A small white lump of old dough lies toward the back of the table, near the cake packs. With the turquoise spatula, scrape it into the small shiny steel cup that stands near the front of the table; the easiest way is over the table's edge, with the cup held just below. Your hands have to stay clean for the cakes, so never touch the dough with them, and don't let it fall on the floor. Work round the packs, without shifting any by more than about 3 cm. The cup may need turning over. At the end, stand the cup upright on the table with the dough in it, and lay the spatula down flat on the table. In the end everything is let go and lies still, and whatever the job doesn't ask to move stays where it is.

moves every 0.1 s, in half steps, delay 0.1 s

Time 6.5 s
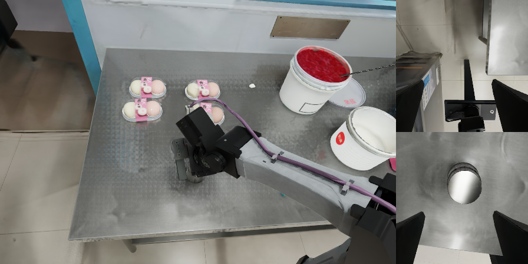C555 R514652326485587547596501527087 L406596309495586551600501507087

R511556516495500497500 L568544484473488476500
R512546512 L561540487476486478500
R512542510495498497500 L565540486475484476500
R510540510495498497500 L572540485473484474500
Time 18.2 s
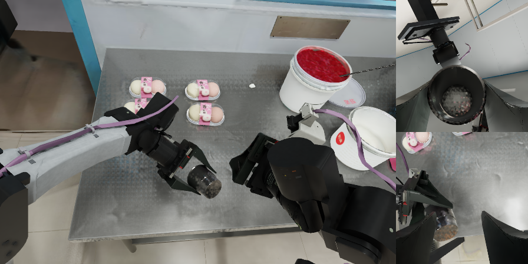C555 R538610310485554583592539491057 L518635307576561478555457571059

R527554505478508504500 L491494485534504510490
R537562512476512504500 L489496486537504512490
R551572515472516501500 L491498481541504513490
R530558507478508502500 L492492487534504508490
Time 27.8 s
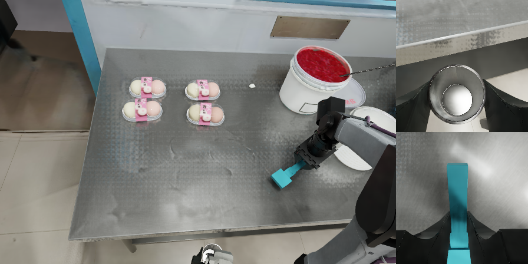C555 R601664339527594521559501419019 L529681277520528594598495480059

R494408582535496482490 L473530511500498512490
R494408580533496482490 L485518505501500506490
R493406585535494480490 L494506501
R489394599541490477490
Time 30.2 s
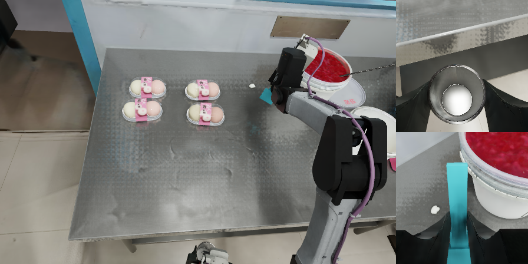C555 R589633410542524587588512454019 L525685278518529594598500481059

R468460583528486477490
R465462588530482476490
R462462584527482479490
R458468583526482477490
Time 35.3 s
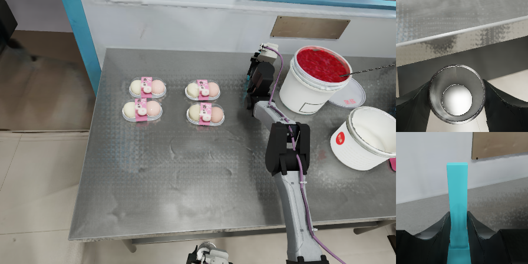C555 R578647445524487596597496475020 L526684279519528594598498481059

R498514486466502512490 L496498521499500506490
R498518478466504512490 L498498521499500506490
R499520470464508515490 L500498520
R494524456464510515490 L502498520
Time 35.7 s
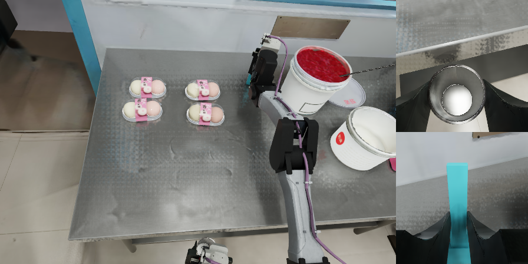C555 R578648443525510596597497476019 L526684282517527595598499482059

R491526447466512514490 L502498520497502505490
R482526434470514513490 L501500518497502505490
R473528426472514511490 L501498516497504505490
R465528419475512510490 L502500512497504505490
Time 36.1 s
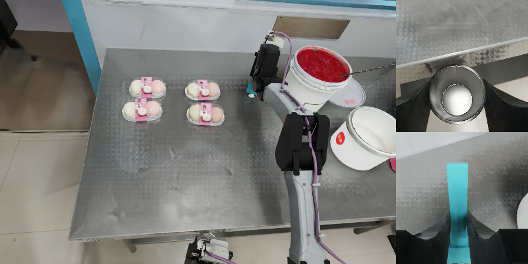C555 R578650434529530591596498471019 L526683285517527595598499483059

R465526417479512510490 L499500508497504505490
R466526415481512507490 L499498508
R468526414483512507490 L499498508
R468524414485512505490 L499496508
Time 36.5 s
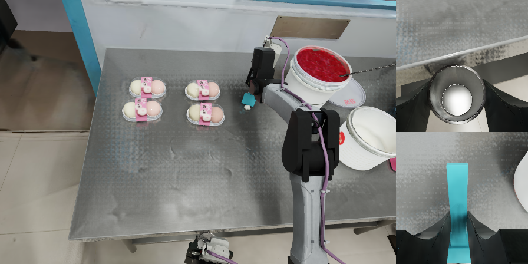C555 R573652421531542585594499466019 L526684285518528594598501481059

R468524414487512504490 L499496508
R469522416489510504490 L499496508
R468522414489510504490 L499494508
R466522415489510504490 L499492508
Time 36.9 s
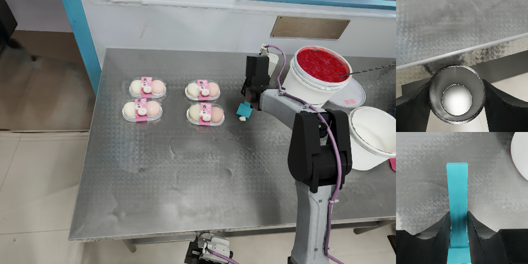C555 R568654408533548581593499463020 L526685285519529594598502480059

R466520415491508504490 L499490508
R465520415490508502490 L499490508
R465520415490506502490 L499490508
R465520417492506501490 L499490508
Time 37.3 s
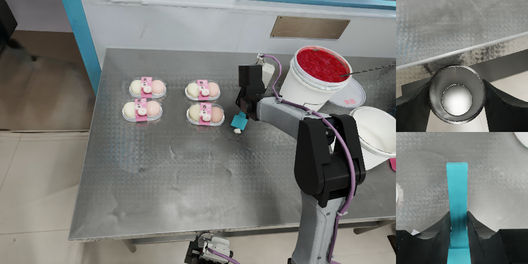C555 R562655394533553578592500461019 L526685285519530593598502479059

R465518417492504501490 L499490508
R467516417492504501490 L499490508
R465518417492502501490 L499490508
R465518417492502501490 L499490508
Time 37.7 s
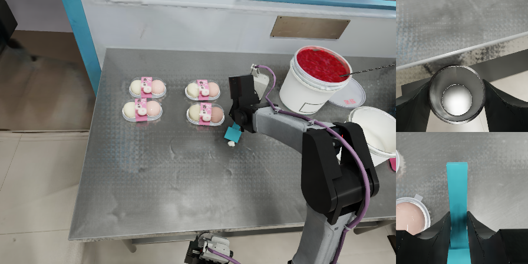C555 R555656381532557576592500461019 L526685285520530593598502479059

R467518418492500499490 L499490508
R467516418492500499490 L499490508
R467516418492498499490 L499490508
R467516418492498499490 L499490508
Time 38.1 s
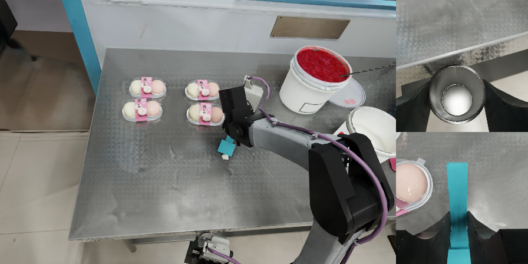C555 R548657368528561574593500464019 L526685285520530593598502479059

R467518418492496499490 L499490508
R467520418494496499490 L499490508
R469520418494494499490 L499490508
R471522418491492497490 L499490508
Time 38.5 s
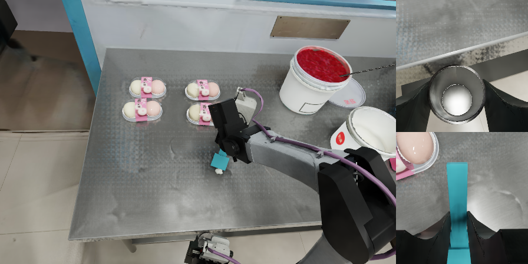C555 R541658356523564573595501469019 L526685285520530593598502479059

R471522420491492497490 L499490508
R474524425491490497490 L499490508
R476526431493490497490 L499490508
R481528436493490495490 L499490508
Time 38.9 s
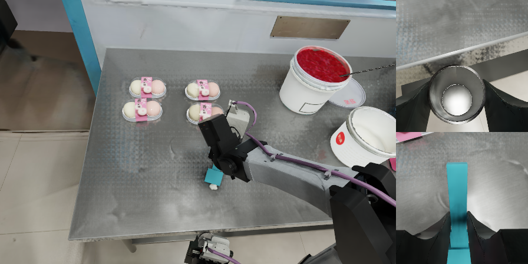C555 R535658344517567573597502476020 L526685285520530593598502479059

R484530442493488495490 L499490508
R494530456493492493490 L499490508
R495530462493492493490 L499490508
R494530465491492494490 L499490508
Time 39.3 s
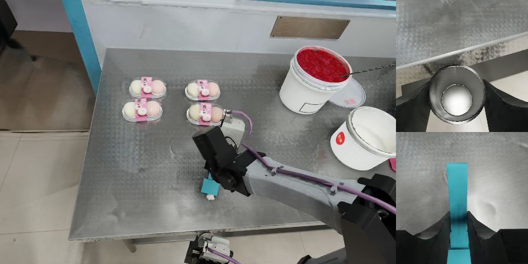C555 R531659337512567573598502481020 L526685285520530593598502479059

R493530463491490494490 L499490508
R494530465491490494490 L499490508
R496530466491490494490 L499490508
R496530468491490494490 L499490508
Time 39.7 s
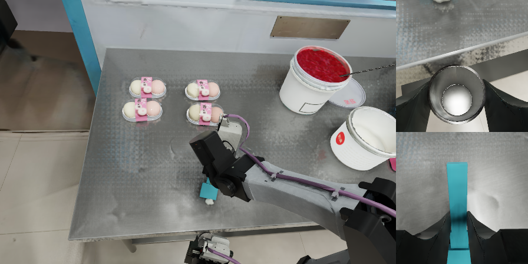C555 R529660334510568573599502485019 L526685285520530593598502479059

R496530468493490493490 L499490508
R497530470493490493490 L499490508
R497530470493490493490 L499492508
R500528476493492493490 L499490508
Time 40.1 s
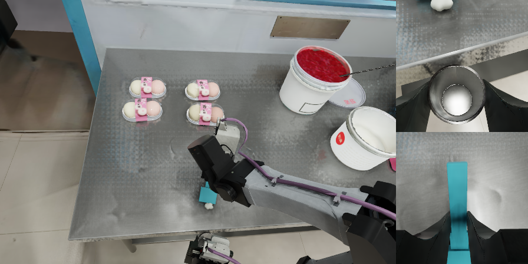C555 R528660331507568573599502488019 L526685285520530593598502479059

R501526482493492493490 L499490508
R503526485493494493490 L499490508
R503526485493494493490 L499490508
R503524485493496493490 L499490508
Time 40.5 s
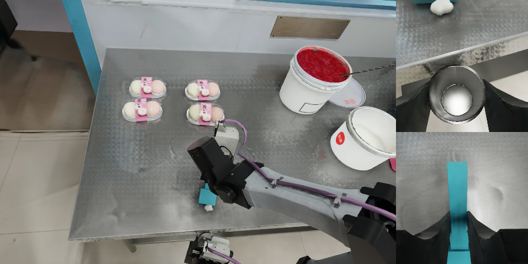C555 R527661331506569573599502489019 L526685285520530593598502479059

R503524485495496493490 L499490508
R503524485495496495490 L499490508
R506522487495496495490 L499490508
R506520489493498495490 L499490508
R505516491495498495490 L499490508
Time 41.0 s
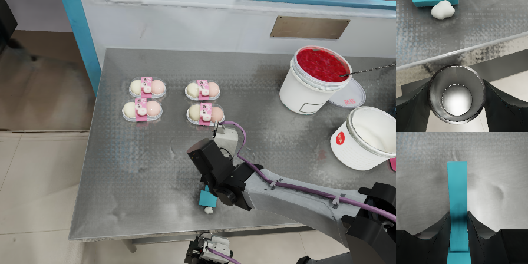C555 R527662330506569572600501491020 L526685285520530593598502479059

R502510498 L499492508
R502506500 L499490508
R502504502 L499490508
L499490508
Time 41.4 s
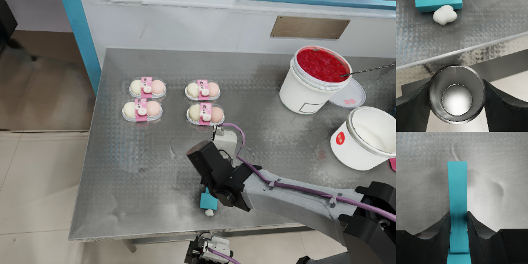C555 R528663329506570571600500492020 L526685285520530593598502479059

L499490508
R502502500 L499490508
R502504498 L497492509
R501504492 L499490508
R500506488 L499490508
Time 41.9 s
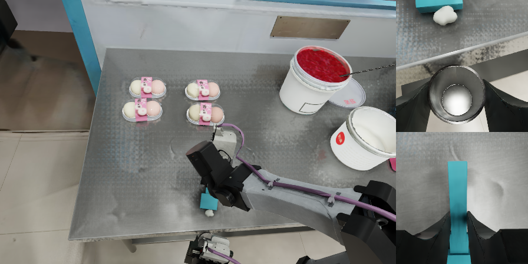C555 R528664329506570571600499492020 L526685285520530593598502479059

R498506476 L499490508
R497502472 L499490508
R496496468 L499490508
R498490468503506506490 L499490508
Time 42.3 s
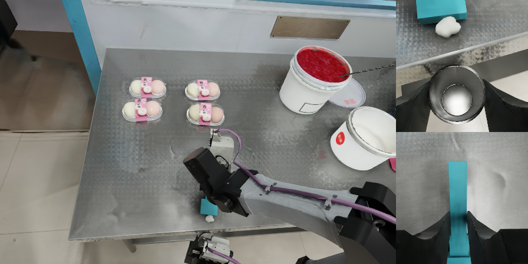C555 R527666324507572570600496494020 L526685285520530593598502479059

R497484470505506507490 L499490508
R495478474508506509490 L499490508
R492474479510508510490 L499490508
R493472485512508510490 L499490508
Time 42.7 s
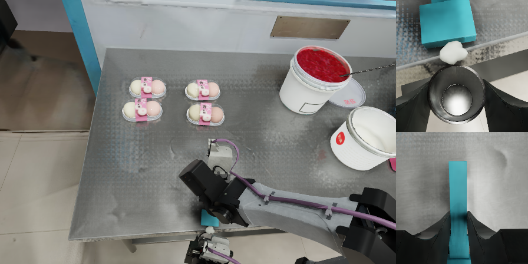C555 R527668317507574567600494495020 L526685285520530593598502479059

R492470491512508510490 L499490508
R494470501512508510490 L499490508
R494470503512508510490 L499490508
R494470501512508510490 L499490508
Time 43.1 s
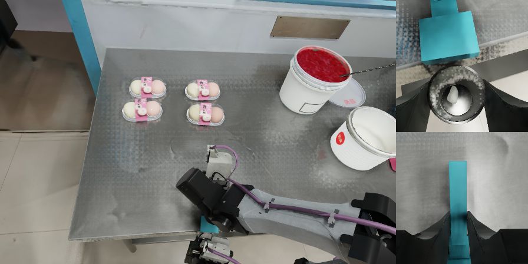C555 R527669314508574567600494495020 L526685285520530593598502479059

R495470497512508510490 L499490508
R494468501512508512490 L499490508
R495468505512508512490 L499490508
R494468509512508510490 L499490508
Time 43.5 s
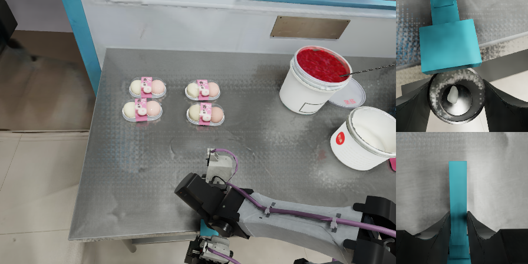C555 R527669311507574567600494495020 L526685285520530593598502479059

R496470511512508510490 L499490508
R494470513512508510490 L499490508
R494470513512506510490 L499490508
R494470513512506510490 L499490508
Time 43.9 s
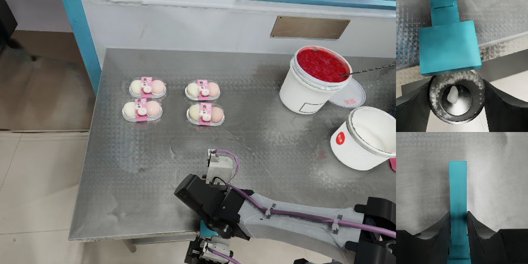C555 R527668311508573568600495494020 L526685285520530593598502479059

R496476511510506508490 L499490508
R497486509505504505490 L499490508
R497494505 L499490508
R496496503 L499490508
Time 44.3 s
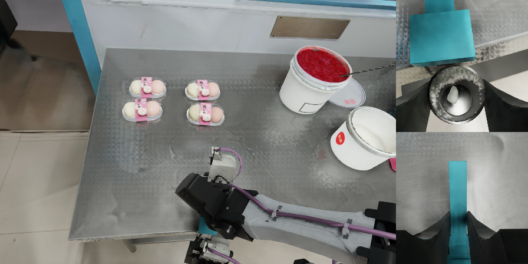C555 R526665312507571570600498492020 L526685285520530593598502479059

R496496503 L499490508
R496496503 L499490508
R496496503 L499490508
R496496503 L499490508
R496496503 L499490508
R496498503 L499490508
R496496503 L499490508
R498498502 L499490508
R496496503 L499490508
R496498503 L499490508
R498498502 L499490508
R496498503 L499490508
R496498501 L499490508
R496498501 L499490508
R496498501 L499490508
L499490508
L499490508
L499490508
L499490508
R502492510 L496484499
R502484520 L492478491
R521488539494492499490 L485454484
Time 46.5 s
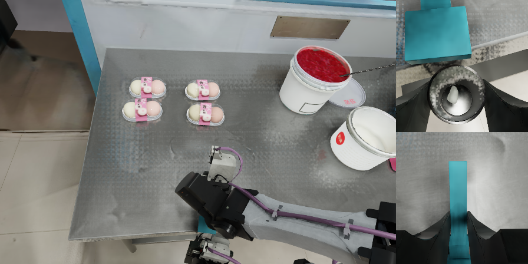C555 R526664313507570571600500491020 L526684285519531593598502479059

R542496553489486498490 L480434479503496495490
R547504546487482494490 L486434476505496493490
R551518534482474491490 L492428479504498489490
R552528531478470492490 L490428477503500491490
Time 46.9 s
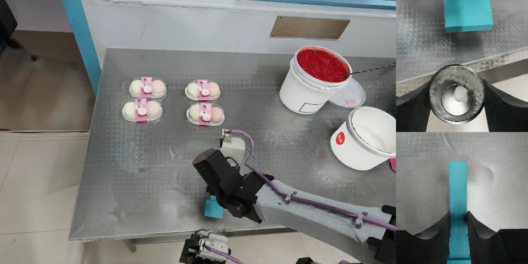C555 R531661323504572570600502491020 L522675285516530594598504482059

R561534536477470494490 L486424478501502494490
R544534519479472494490 L494440479501502494490
R537544514479470494490 L491446494501504494490
R534552518477470496490 L483450509502506498490
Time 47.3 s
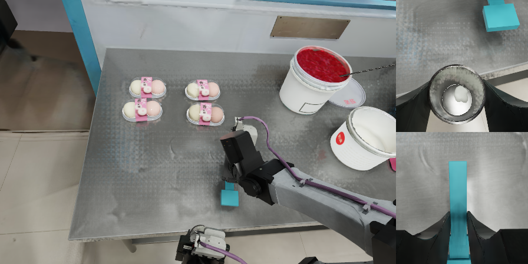C555 R541663331500576565600501499020 L519663285515529594599501483059

R526544512481476495490 L487464506500508500490
R508540501486482499490 L488480526499510504490
R493534495492486499490 L489502543497514507490
R492534491492490499490 L487514539498516513490
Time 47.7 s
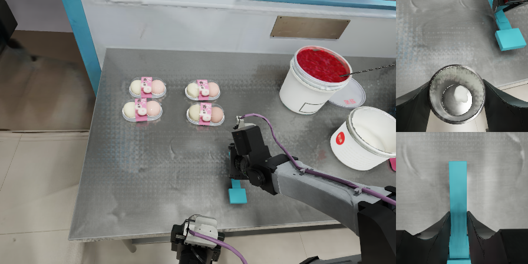C555 R545667334496579561600500507019 L516655291517526595599495484059

R498534486491492497490 L485514541497518517490
R499532484491494497490 L491512542497522515490
R501532484491496497490 L498510535496520513490
R502534479489496498538 L499512539496520513490
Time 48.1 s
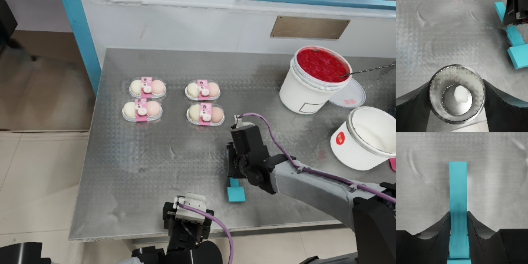C555 R544668335494579562600501509020 L510656302517526595599496483059

R504532479489496498538 L501514542496522511490
R504530477489496498529 L506528532495522509490
R504528475487496498500 L512542512495520509490
R506498466489496498500 L524556488495520509490
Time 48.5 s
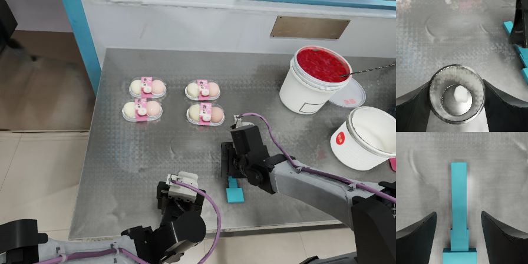C555 R544668336494579562600501509056 L507655313519525595598497481059

R507472458489496498500 L523572480494518509490
R503464469 L516570477492514512490
R496448487 L516556477492512512490
R494450487 L519540480493510507490
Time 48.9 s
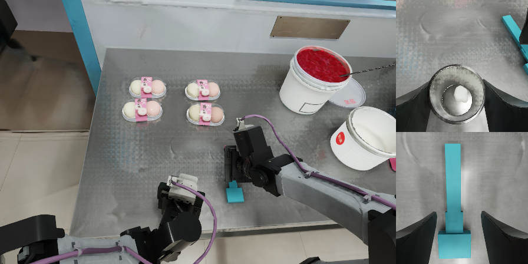C555 R546665330495582557600499509056 L507660313522525594597498478059

R491450485 L519538480495510505490
R488450490 L519538480495510505490
R490458492 L519536480495510505490
R492466491 L517538481493510507490
